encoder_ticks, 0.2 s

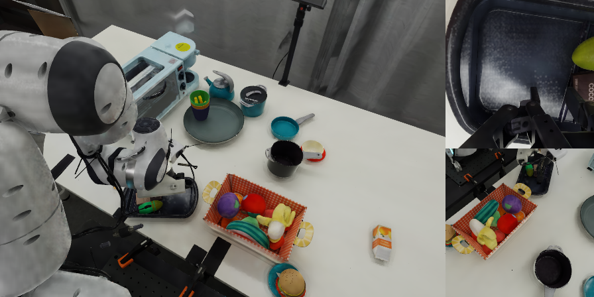R joints 18 22 0 -151 1 174 -17, 388 128 18, -1 0 -100, -58 82 1, 36. Camera 72 -255 871, 53 28 -80, 47 -89 0
2257,2302,2045,334,2054,4029,1851,36

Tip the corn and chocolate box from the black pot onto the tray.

2268,2301,2030,319,2051,4051,1856,35
